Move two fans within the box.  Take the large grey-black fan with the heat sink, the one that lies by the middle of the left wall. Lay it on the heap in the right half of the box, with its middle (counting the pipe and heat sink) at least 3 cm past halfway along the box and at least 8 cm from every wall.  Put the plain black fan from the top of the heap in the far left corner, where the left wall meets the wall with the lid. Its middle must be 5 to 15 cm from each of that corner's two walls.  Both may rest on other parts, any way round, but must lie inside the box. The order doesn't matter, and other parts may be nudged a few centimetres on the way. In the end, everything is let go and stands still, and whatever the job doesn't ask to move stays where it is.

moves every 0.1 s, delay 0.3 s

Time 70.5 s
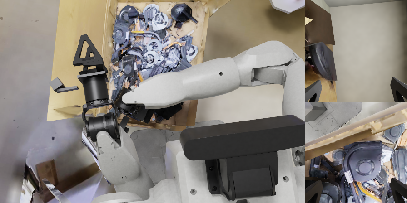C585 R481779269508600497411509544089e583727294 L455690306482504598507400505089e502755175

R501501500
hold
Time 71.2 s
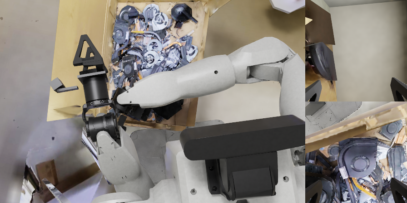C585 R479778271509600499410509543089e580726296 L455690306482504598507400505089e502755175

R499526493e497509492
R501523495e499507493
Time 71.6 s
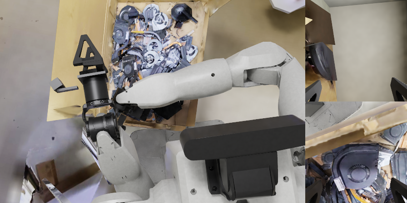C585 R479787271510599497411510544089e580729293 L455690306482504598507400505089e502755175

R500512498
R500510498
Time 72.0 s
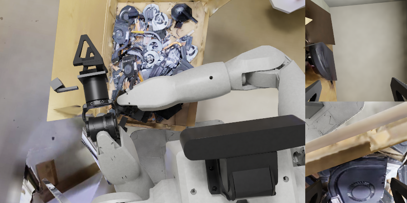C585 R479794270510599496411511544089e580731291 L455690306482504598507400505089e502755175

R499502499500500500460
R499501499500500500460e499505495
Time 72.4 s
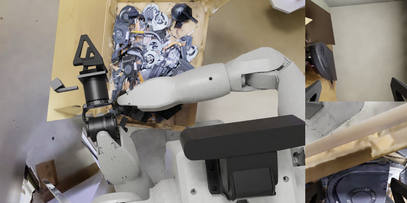C585 R479796269510599496411511544082e580732290 L455690306482504598507400505089e502755175

R499501499500500500460
R499500500500500500460
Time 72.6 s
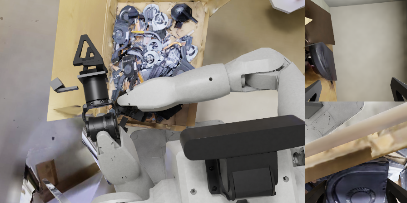C585 R479796269510599497411511544073e580732290 L455690306482504598507400505089e502755175

R498493502
R496486504
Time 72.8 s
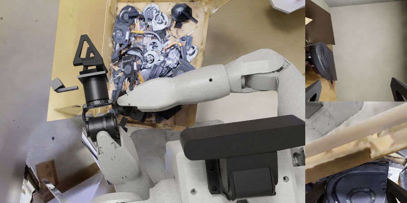C585 R479796269510599497411511544073e580733289 L455690306482504598507400505089e502755175

R496478505
R495470507
R495469508
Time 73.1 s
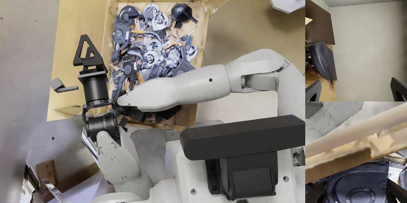C585 R479796269511599497411511544073e580733289 L455690306482504598507400505089e502755175

R496472507
R498484503
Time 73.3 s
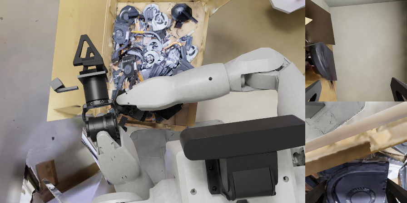C585 R479792270512599496411512544073e580731290 L455690306482504598507400505089e502755175

R499492500e498492507
R500496499e498494505
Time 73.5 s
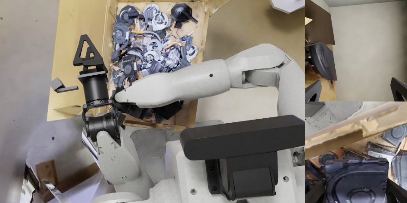C585 R478787272511599497411511544073e579729293 L455690306482504598507400505089e502755175

R499495501
R498496500
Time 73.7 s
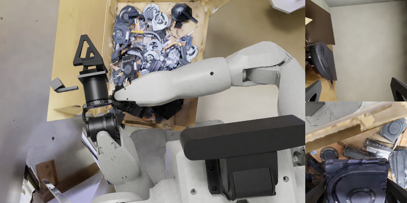C585 R478785272511599496411511544073e579728294 L455690306482504598507400505089e502755175

R498496500
R499497500
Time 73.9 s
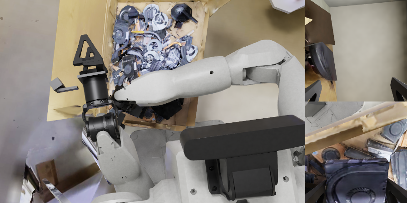C585 R479785272512599496411512544073e579727294 L455690306482504598507400505089e502755175

R499498501
hold
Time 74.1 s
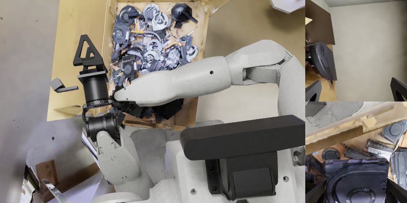C585 R478784272511599496411512544073e579727295 L455690306482504598507400505089e502755175

hold
hold
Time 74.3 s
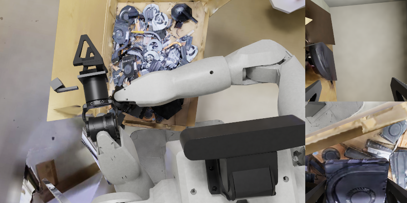C585 R478784272511599496411512544073e579727295 L455690306482504598507400505089e502755175

R502500511
R505499522502500500490
R508499537504499501490
R512501548506499501490
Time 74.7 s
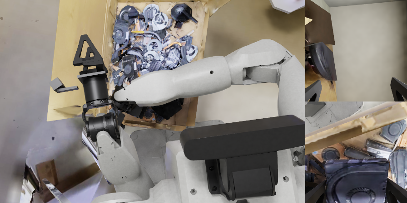C585 R478784272511599496411511544073e579727295 L455690306482504598507400505089e502755175

R515502558507498501490e520480517
R516501562508498501490e520479517
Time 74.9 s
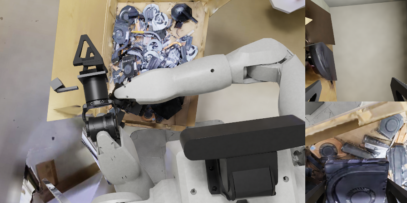C585 R478783276510599498410510543073e580726296 L455690306482504598507400505089e502755175

R516499563508498501490
R515501560507498501490
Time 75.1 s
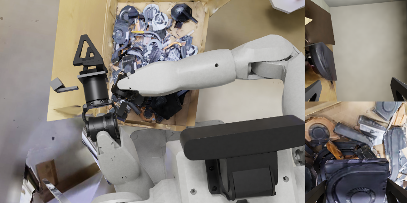C585 R480783285508600502410507542073e583723298 L455690306482504598507400505089e502755175

R514505551505499501490
R513508545503500500490
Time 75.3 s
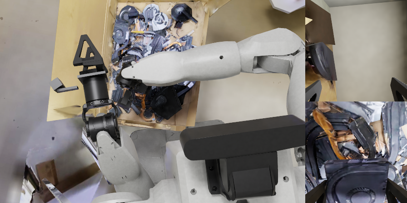C585 R483783297507599507409504541073e587719301 L455690306482504598507400505089e502755175

R511513536
R509517530
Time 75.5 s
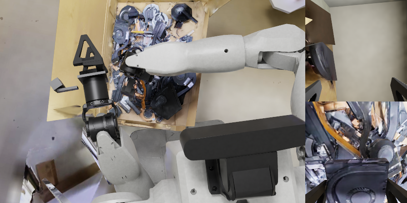C585 R485783308506599512408501539073e590717303 L455690306482504598507400505089e502755175

R506519519
R504520510e500514490
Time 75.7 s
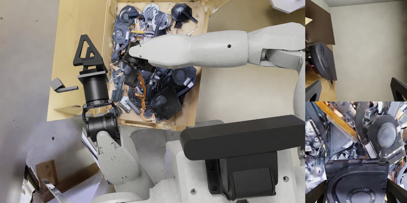C585 R488785316506599514408500539073e592716303 L455690306482504598507400505089e502755175

R503517503e500516489
R502517497
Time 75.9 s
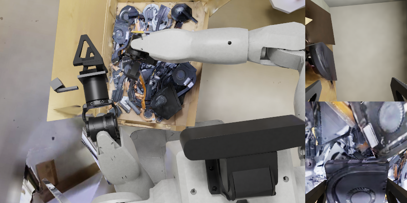C585 R489787323506599515408500539073e592716303 L455690306482504598507400505089e502755175

R502511496499499499518
R501506498500499500518
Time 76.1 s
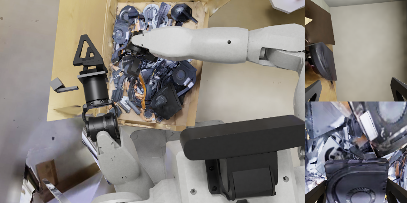C585 R489790325506599515408499540073e592717302 L455690306482504598507400505089e502755175

R501503499500500500516
R501503499
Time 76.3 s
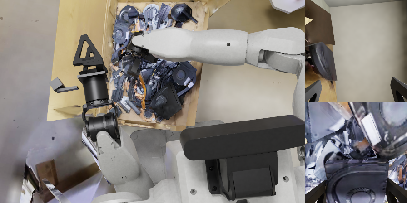C585 R490792325506599514408500540074e592719301 L455690306482504598507400505089e502755175

R501503499
R502503499
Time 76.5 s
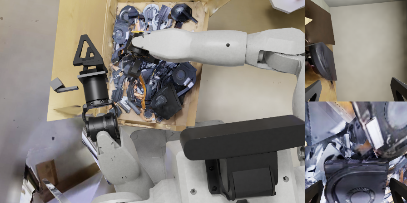C585 R490793324506599514408500540088e592720301 L455690306482504598507400505089e502755175

R501503499
R501503499
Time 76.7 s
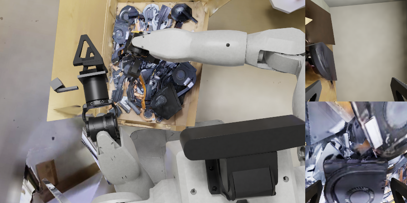C585 R489793324506599514408500540089e592720301 L455690306482504598507400505089e502755175

R501502499
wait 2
R500489500
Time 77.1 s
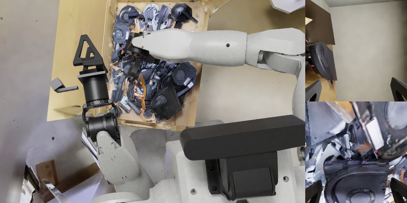C585 R490793324506599514408500540089e592720301 L455690306482504598507400505089e502755175

R500479500
R500465499498499499500
R500454501497498499500
